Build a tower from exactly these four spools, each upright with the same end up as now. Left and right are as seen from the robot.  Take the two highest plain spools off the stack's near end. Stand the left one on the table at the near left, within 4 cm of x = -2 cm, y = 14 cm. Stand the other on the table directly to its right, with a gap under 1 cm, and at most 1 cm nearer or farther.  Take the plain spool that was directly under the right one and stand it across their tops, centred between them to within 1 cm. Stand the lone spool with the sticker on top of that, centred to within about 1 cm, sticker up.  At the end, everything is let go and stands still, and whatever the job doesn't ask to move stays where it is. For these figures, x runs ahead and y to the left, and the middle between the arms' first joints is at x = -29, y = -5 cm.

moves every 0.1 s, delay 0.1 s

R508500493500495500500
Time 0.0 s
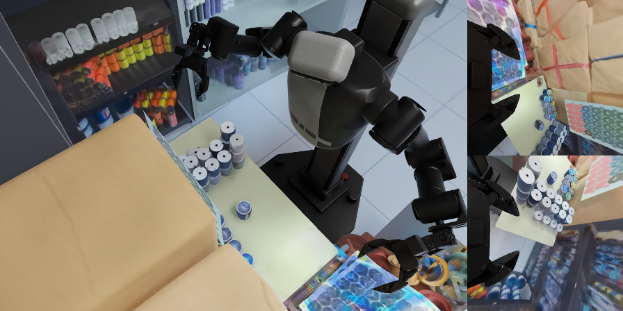C559 R453790490471583452414499550092e540768539 L595790318422559478473500596092e659771412

R516500485499491500500
R528501474498484500500
R536502467498480500500e515491510
R543502463498477499500e514487515
R546502463498474499500
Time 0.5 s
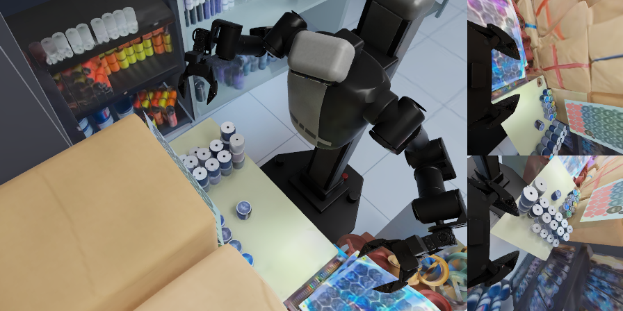C559 R465791478484581444404500528092e544767540 L595790318422559478473500596092e659771412

R546503460498474500500
R546503460497475500500e498487513
R548502459497474499500e488484517
R548503462499473499500
R544502462498475500500
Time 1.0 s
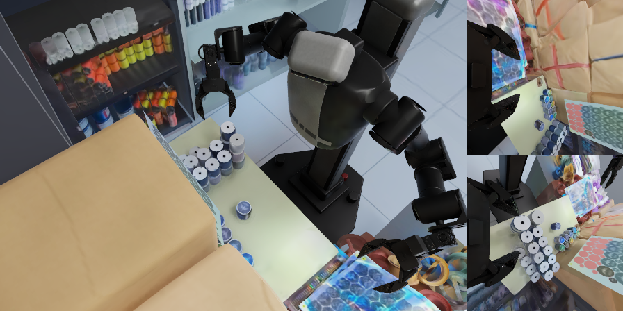C559 R488791458512578439402501482092e543762546 L595790318422559478473500596092e659771412

R540501464497477500500
R531501473498483500500e471492504
R522500480499487500500e472491504
R512500491500493500500
R504500496
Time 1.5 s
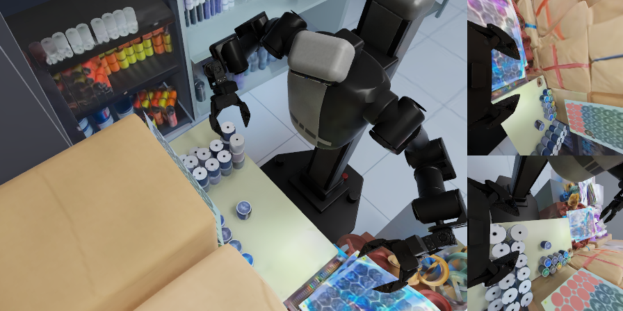C559 R504792444530577443412500452092e531759547 L595790318422559478473500596092e659771412

hold
hold
hold
R500509498
R502519497
R505529497
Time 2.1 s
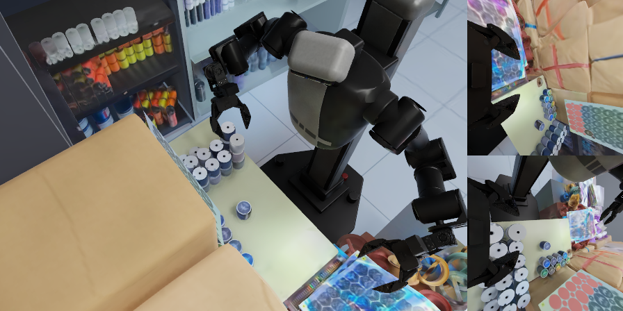C559 R504794443530577443413499452092e531759547 L595790318422559478473500596092e659771412

R506533496
R505527498
R505519499
R503509499500500499460
R502504500500500499460
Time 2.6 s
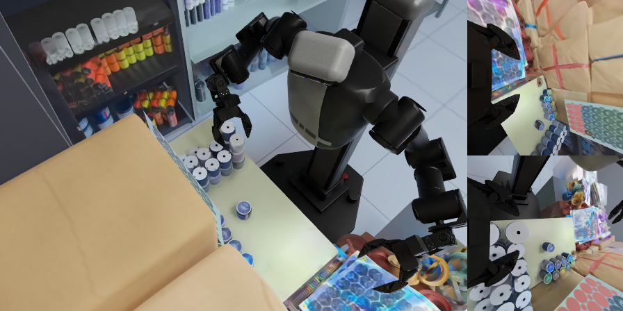C559 R506806441531577443413499452090e533759547 L595790318422559478473500596092e659771412

R500501500500500500460
R500501500500500500475
R500501500500500500489
R500500500500500500491
R500500500500500500491
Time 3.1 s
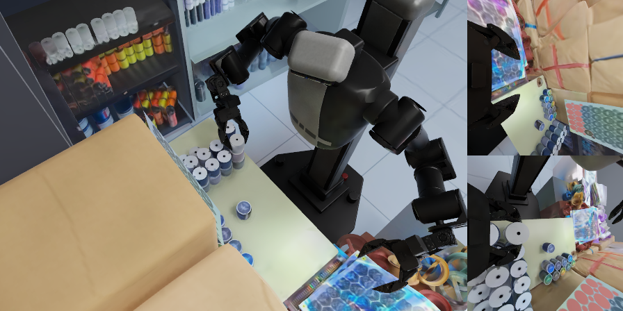C559 R506806441531576443413499451055e533759547 L595790318422559478473500596092e659771412

R501489499500500500491
R502477498
R513475479500498501490
R523481463499497501490
R536495450498492501490
R540508445499489501490
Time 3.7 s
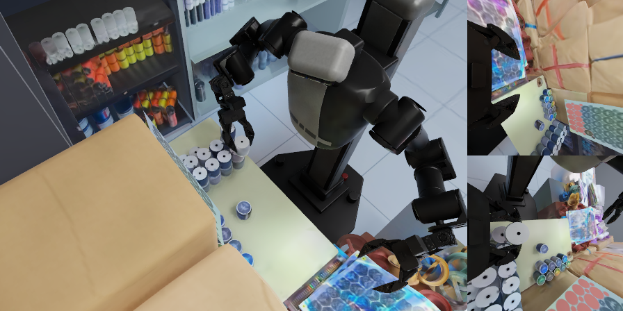C559 R513800429532577445414500450055e522763538 L595790318422559478473500596092e659771412

R543514443500488500490
R542514443499488500490
R542513442499488500490
R541515443500489500490
R540516443499489501490e501518433
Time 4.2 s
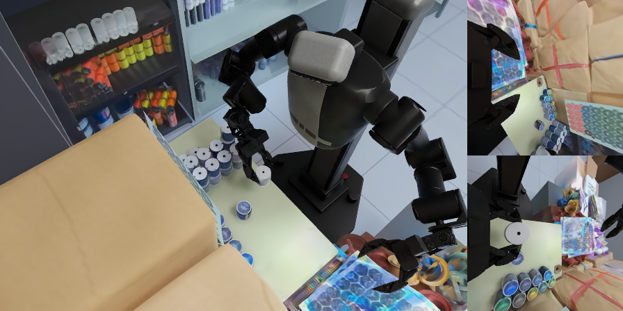C559 R532807404541577451423500436055e509773513 L595790318422559478473500596092e659771412

R539517444500490501490e508514436
R539524447500491500490
R536529448500492500490
R530536457501496500490
R526537463
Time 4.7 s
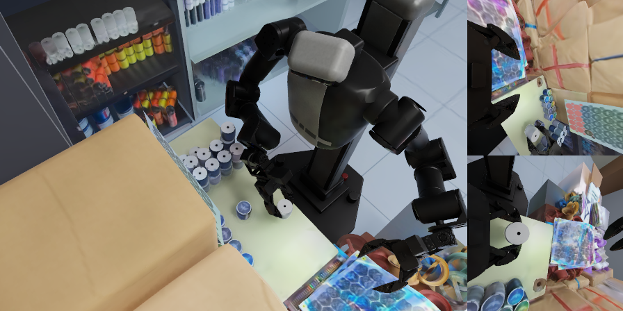C559 R550819377548577457434499425055e513779485 L595790318422559478473500596092e659771412

R519532476
R514525484
R507513492
R503504498e496498498
Re494498500
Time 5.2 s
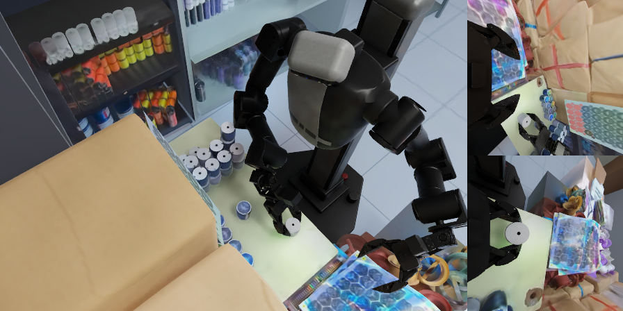C559 R558832367548577458434500425055e520780476 L595790318422559478473500596092e659771412

R498499500
R500498500
R500498500
hold
hold
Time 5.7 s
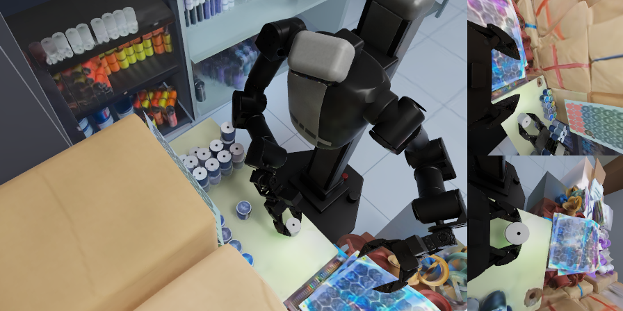C559 R558831367548577458434500425055e519780476 L595790318422559478473500596092e659771412

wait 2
R503504496
R505508491
R507512490
R506513492
R504512496e494497495
R503509498e491496497
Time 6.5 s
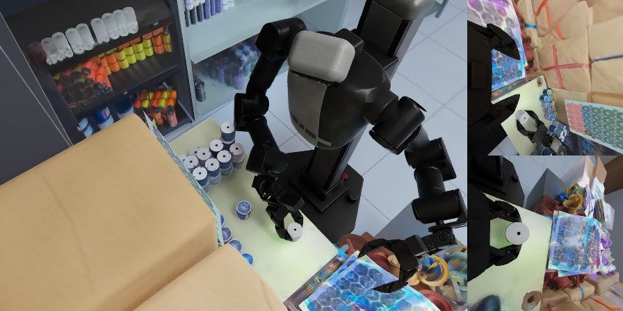C559 R560836364548577457434500425055e520780473 L595790318422559478473500596092e659771412

R498505499
R498502499
hold
hold
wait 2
R500500500500500500539
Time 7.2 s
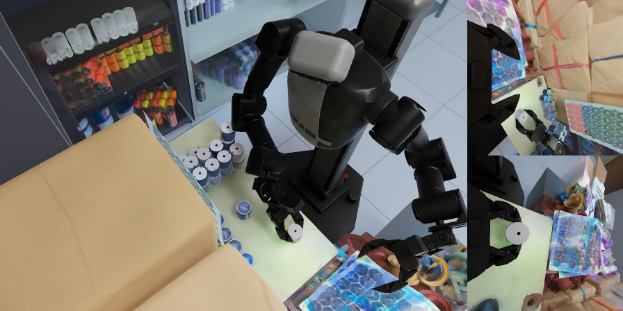C559 R560837363548577458434500425055e518779472 L595790318422559478473500596092e659771412

R500499500500500500539
R500500500500500500532
R500500500500500500515
hold
hold
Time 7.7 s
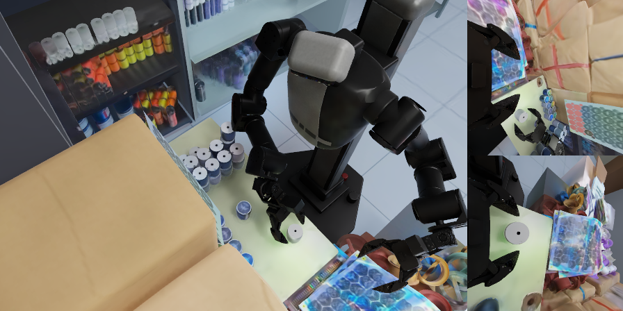C559 R560837363548577458434500425093e518779473 L595790318422559478473500596092e659771412

hold
R496490504
R491481508
R482466514
R476458520
R470457530498502500500
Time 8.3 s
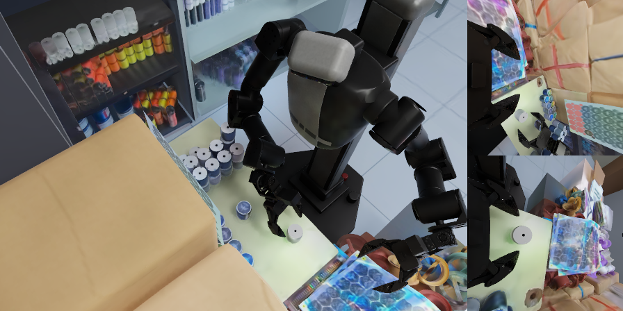C559 R556828368548577459434501425093e514778477 L595790318422559478473500596092e659771412

R466461539498504500500
R465469548500506500500
R467472550500506500500
R467474552499506500500
R466474552499506500500
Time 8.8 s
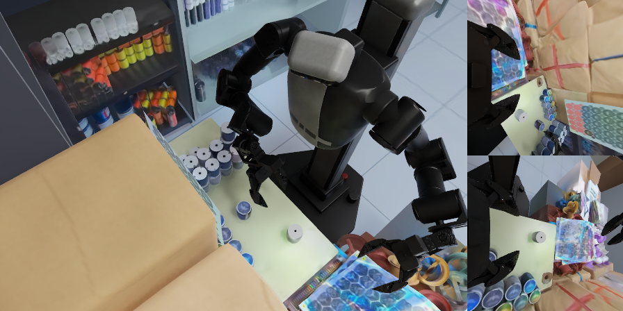C559 R539811390545577454429500430093e504774498 L595790318422559478473500596092e659771412

R465475553500507500500
R464475552500507500500
R464476553500507501500
R464477553500507501500
R464481555501507500500
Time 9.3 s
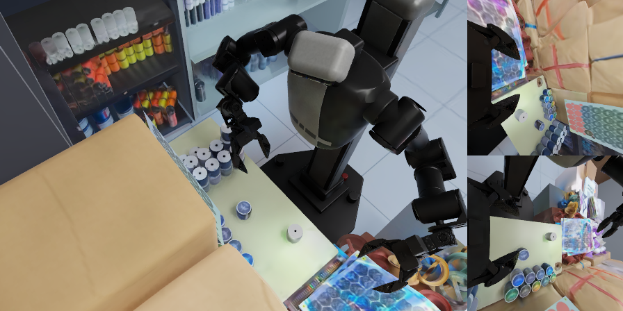C559 R523798416540576449422500438093e506765526 L595790318422559478473500596092e659771412

R461485556501508501500
R460490558501508501500
R461493559501508500500e555488534
R462499555501508500500e550491523
R464501550501508500500
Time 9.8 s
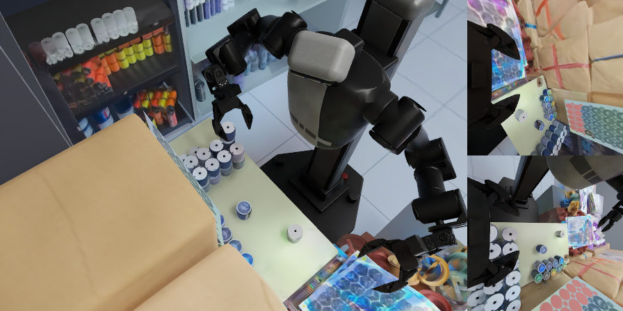C559 R505791443535576445416499445093e525755548 L595790318422559478473500596092e659771412

R473502539501506500500
R480503529501505500500
R491502515e505491507
R496501506e499491506
R500501502
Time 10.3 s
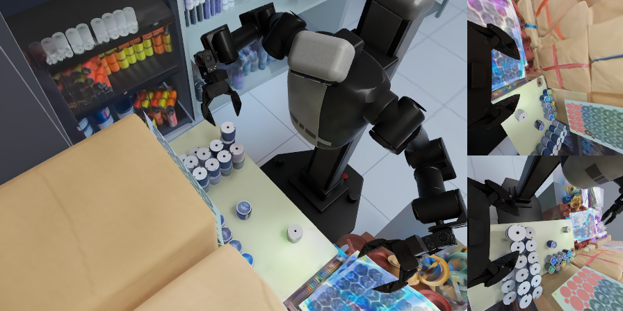C559 R496792457531576443412500452093e536753553 L595790318422559478473500596092e659771412

hold
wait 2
R501509499
R502519498
R504529497
R505533496
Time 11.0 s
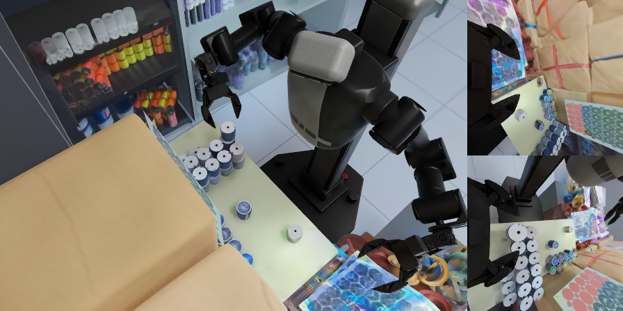C559 R495797457530577443412499452093e536752553 L595790318422559478473500596092e659771412

R506526497
R505519498
R502510499500500500460
R501504500500500500460
R501501500500500500460
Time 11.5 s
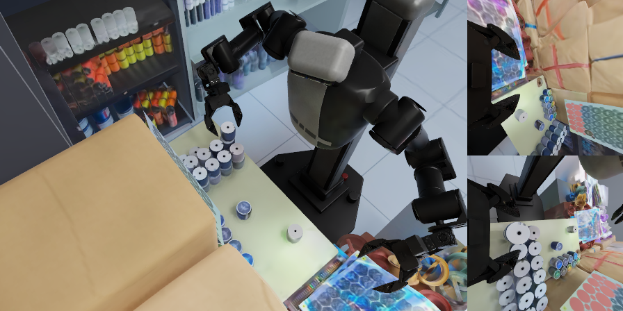C559 R497806456531577443412499452079e537752553 L595790318422559478473500596092e659771412

R501501500500500500475
R501501500500500500489
R500500500500500499491
R500500500500500499491
R501488499500500500491
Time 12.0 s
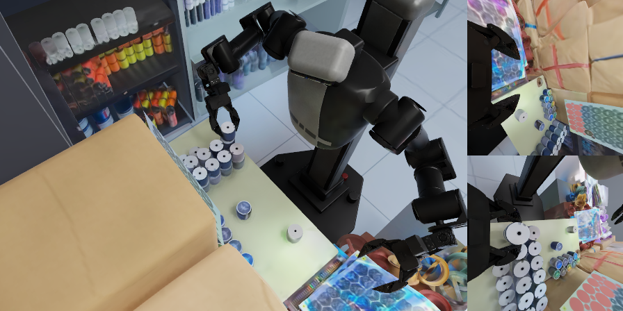C559 R497806456531576443413499452055e537752553 L595790318422559478473500596092e659771412

R502476497
R513475478500498501490
R523482461500496501490
R535496448499492501490
R538508443498490501490
